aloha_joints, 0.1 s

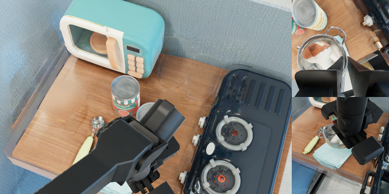R joints -18 80 52 -53 -6 18, 248 -59 82, 19 5 -98, -56 -82 -15, 5. Camera 22 -169 850, 45 18 -88, 37 -93 0
[-0.306, 1.389, 0.899, -0.917, -0.107, 0.310, 0.06]

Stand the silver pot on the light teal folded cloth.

[-0.274, 1.396, 0.749, -0.764, -0.113, 0.275, 0.00]
